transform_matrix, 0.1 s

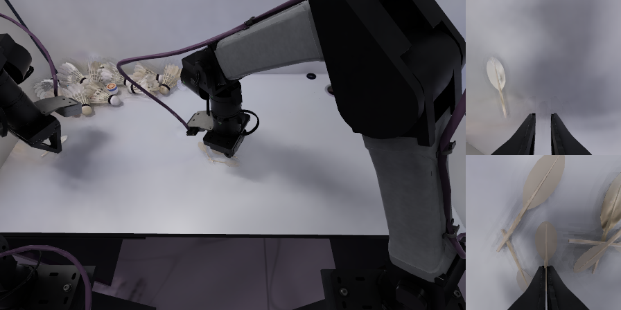R 289 -32 14, -2 -2 -100, 92 -40 -1, 1. L 282 364 43, -2 -1 -100, -50 -87 1, 13. Camera -51 -51 495, 57 2 -82, 1 -100 -1
right matrix: 0.401 0.916 -0.020 0.289 0.916 -0.401 -0.017 -0.032 -0.024 -0.012 -1.000 0.014; gripper: 0.001
left matrix: 0.866 -0.500 -0.017 0.282 -0.500 -0.866 -0.007 0.364 -0.011 0.014 -1.000 0.043; gripper: 0.013

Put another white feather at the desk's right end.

right matrix: 0.395 0.918 -0.010 0.290 0.918 -0.395 -0.009 -0.038 -0.013 -0.006 -1.000 0.041; gripper: 0.000
left matrix: 0.870 -0.493 -0.006 0.281 -0.493 -0.870 -0.007 0.358 -0.002 0.008 -1.000 0.051
